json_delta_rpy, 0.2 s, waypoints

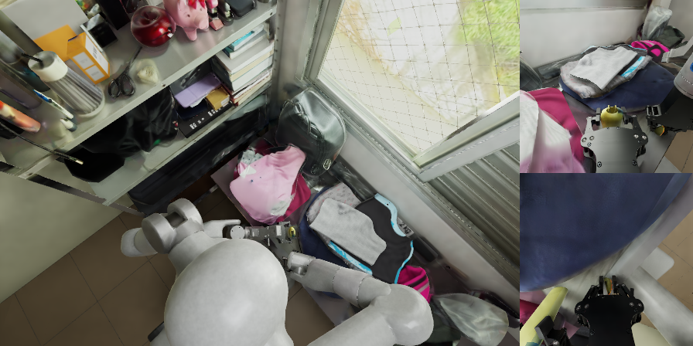R 213 -85 16, 0 0 -100, -81 -58 0, 19. L 287 8 78, 76 -56 -33, -59 -80 0, 45. Camera 119 25 1201, 20 24 -95, 76 -65 0

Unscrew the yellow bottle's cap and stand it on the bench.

{"right": {"rotation": {"roll": 0.0, "pitch": 0.0, "yaw": 0.1}, "grip": 0.51}, "left": {"position": {"x": -2.5, "y": 0.0, "z": -3.1}, "rotation": {"roll": 0.6, "pitch": 0.7, "yaw": 0.0}, "grip": 0.84}}
